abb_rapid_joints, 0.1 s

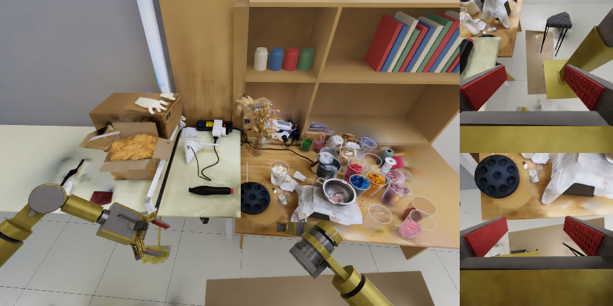R joints -99 100 -138 106 -35 -89 -133, 442 -240 176, 46 -6 -89, -11 -99 1, 83. L joints -94 -66 114 -110 -64 80 61, 364 219 246, -3 -71 -70, -100 5 0, 83. Torso joints 375. Base. Camera 60 1 963, 71 1 -71, 0 -100 0
T_ROB_R: MoveAbsJ [-98.5,99.7,-138.3,106.2,-34.6,-89.1,-133.1], vmax, fine, tool0;
T_ROB_R: g_MoveTo 83.0;
T_ROB_L: MoveAbsJ [-94.0,-65.5,114.1,-110.4,-64.2,80.3,61.2], vmax, fine, tool0;
T_ROB_L: g_MoveTo 83.0;
Set_torso [375.0];
Set_base [0.0,0.0,0.0];

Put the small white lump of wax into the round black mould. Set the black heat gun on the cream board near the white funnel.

Set_base [9.6,-0.3,0.1];
